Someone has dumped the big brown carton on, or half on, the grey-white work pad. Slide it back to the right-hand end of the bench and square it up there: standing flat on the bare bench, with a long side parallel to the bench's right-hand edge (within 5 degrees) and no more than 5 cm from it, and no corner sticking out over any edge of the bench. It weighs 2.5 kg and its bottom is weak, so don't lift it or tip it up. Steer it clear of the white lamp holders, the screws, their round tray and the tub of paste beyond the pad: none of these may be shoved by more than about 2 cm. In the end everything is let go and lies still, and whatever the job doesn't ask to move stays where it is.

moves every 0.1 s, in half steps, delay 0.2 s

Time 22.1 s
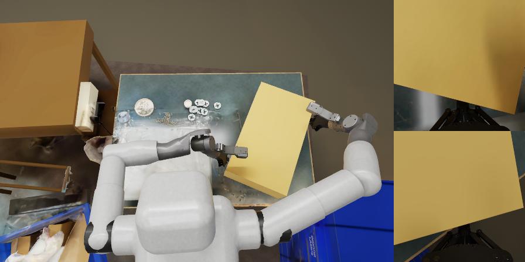C570 R636778364476586546550470581000e615677279 L537781315546589497491502400000e430718303

R501498530507492491500 L547486464495500492500e528504500
R501498530507492491500 L549486466495500492500e528500502
R498498528509490489500 L544490474500500494500
R498498528509490489500 L546490474499498492500
R496500526507490489500 L548488472497498492500
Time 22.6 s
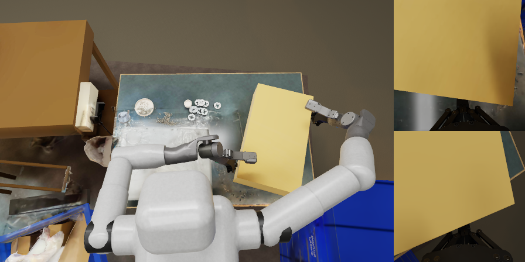C570 R639777372481584552543460581000e613678282 L546779309549587497493500400000e436722302

R496500526507488487500 L550486472497498492500e530500499
R494500525507488487500 L548486474499500492500e526492504
R494500523507488489500 L545488480501500492500
R494500521507490489500 L543490482499498492500
R496502520507490489500 L541488483499498492500
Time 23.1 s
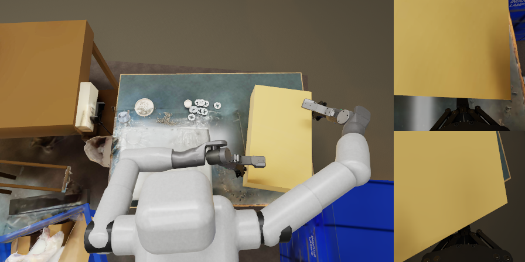C570 R640776379486581557532449580000e611679285 L555778304553585498496500400000e442724301

R493504511503492494500 L529490488500500494500e513482511
R493504509501494494500 L525490490500500494500e511474515
R493504509501494492500 L522490496
R493502509501494494500 L526490494501500494500
R492504505500494496500 L520492494
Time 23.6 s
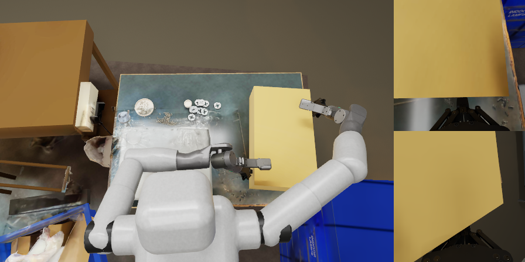C570 R640775383490579561523442578000e609679287 L561777301556583498498499400000e446723301

R492504505502494496500 L520492494e509480511
R493504507502494496500 L522492494e513476513
R491504507501494494500 L522492496502500496500
R490506505500494494500 L520492496
R490508499 L514494497e506488505
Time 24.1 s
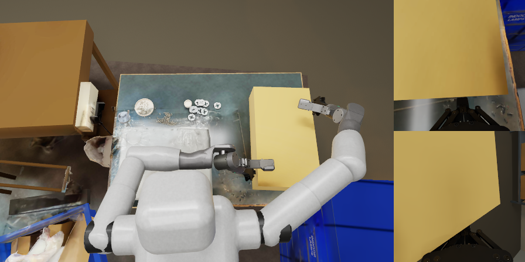C570 R640774385491577563517439577000e609679288 L565776300557582499499499400000e448720302

R490508497 L512494497e505486508
R490508497 L508494499
R490508497 L508494499
R490508497 L508494497
R490508497 L508494497
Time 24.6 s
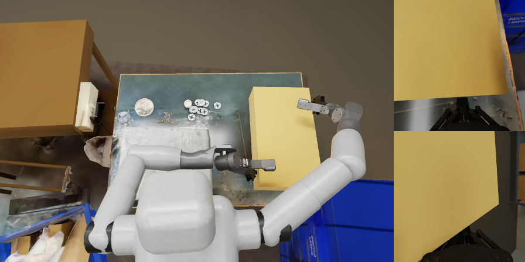C570 R640774386492577563515438577000e608679289 L566776300558582499499499400000e448719303

R490508497 L508494499
R490508497 L508494499
R510504495 L488490499
R528500494 L468488499
R543490486498498500540 L444482503502500500540
R552484478498500496540 L434474504502500500540e433474518
R546486480498500494540 L446474503500500498540e446464521
R534468475498500498540 L438464507502502500540
R529454465496500498531 L424448504502502502531
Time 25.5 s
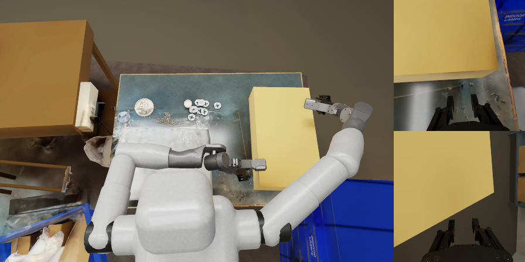C570 R646771385490577563515438577035e607681290 L555772300559580499499499400035e438717305

R521442468500502498518 L430442506502500500518
R508444471500502500505 L444444505502500498505e443446511
R501464484 L470468502e469454513
R504486496e510496481 L489488511
R505502494e507506489
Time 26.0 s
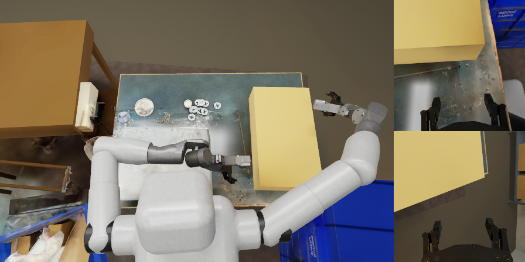C570 R650760379491577563515439578071e611672284 L540760300560580498499498400071e423709307

R506502496
R507504493
R505504494
R506504496
R504504496
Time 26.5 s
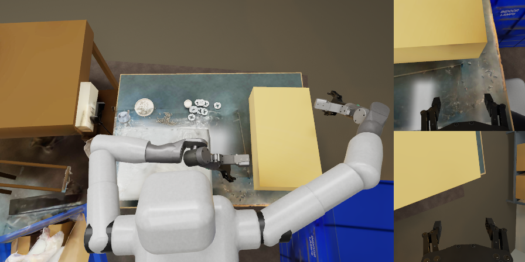C570 R650759379490577563515439578071e612671282 L539759301559580499499500400071e422706308

hold
hold
hold
hold
hold
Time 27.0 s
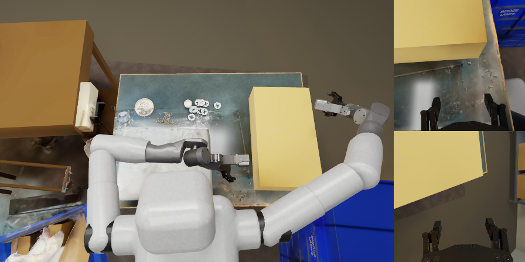C570 R650760378491578562515439578071e612671282 L539759301559581499499500400071e422706308

hold
hold
hold
hold
hold
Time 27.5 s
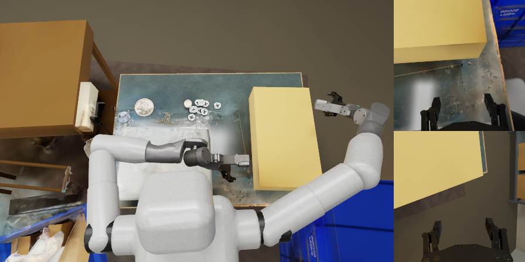C570 R650760378491578562515439578071e612671282 L539759301559581499499500400071e422706308

hold
hold
hold
hold
hold
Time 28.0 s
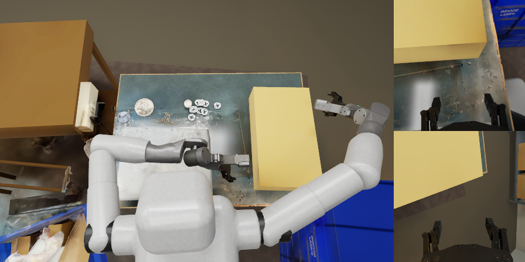C570 R650760378491578562515439578071e612671282 L539759301559581499499500400071e422706308

done
